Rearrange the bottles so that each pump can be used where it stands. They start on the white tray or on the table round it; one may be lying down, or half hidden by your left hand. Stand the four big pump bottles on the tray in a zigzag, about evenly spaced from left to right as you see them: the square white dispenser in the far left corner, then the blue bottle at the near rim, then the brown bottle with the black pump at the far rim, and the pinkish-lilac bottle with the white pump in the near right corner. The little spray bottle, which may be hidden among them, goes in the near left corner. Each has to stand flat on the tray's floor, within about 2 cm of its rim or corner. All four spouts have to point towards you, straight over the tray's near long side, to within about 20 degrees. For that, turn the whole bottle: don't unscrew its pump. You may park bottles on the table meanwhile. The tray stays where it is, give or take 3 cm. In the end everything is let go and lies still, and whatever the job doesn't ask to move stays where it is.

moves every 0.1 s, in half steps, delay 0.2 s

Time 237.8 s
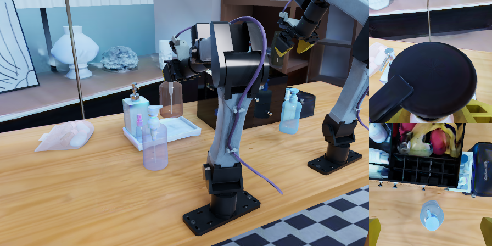C524 R596553523474587541585500553093 L488566500436541565573504568034

L453510541520426513490
L450508533518432514490
L453502527518442514490
L458502524517450516490
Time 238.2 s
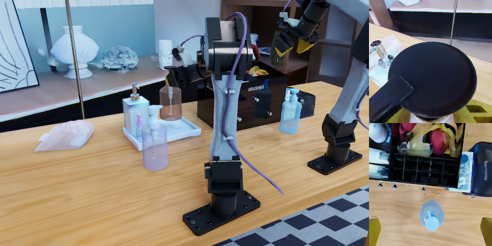C524 R596553523474587541585500553093 L484574511419539544550505586034

L455504511514456515490
L451506505512460516490
L460504497511466514490
L464502494511470514490
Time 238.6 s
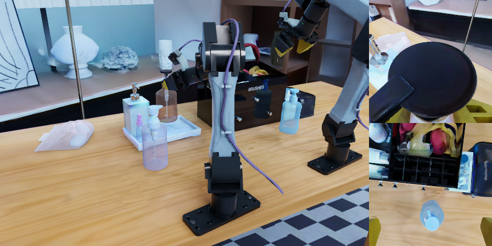C524 R596553523474587541585500553093 L481579516413537532536504593034

L469490491511476514490
L474482493510480515490
L483480492507486512490
L489484493508490509490
